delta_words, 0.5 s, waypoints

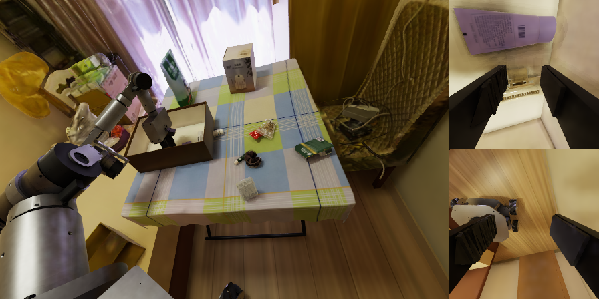R 480 597 -118, -17 95 -25, 86 2 -51, 72. L -390 550 530, -1 96 -26, 2 -26 -96, 44. Base. Head 35 55. Camera 596, -21 74 64, 96 27 0

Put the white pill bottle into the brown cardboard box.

R right 0 L right 23 up 92 away 8 tipaway 0 close 1 B500500501
